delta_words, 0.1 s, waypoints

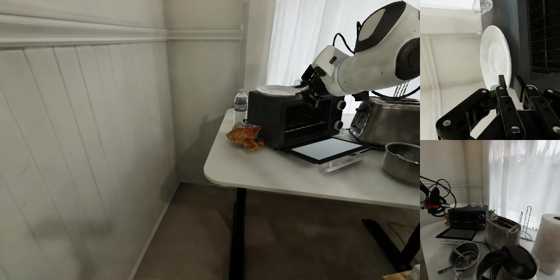R 306 163 705, -17 37 91, 7 93 -36, 19. Camera 416, 0 45 89, 100 1 0

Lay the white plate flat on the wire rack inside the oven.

R left 7 down 11 away 5 tipnear 1 ccw 1 open 1
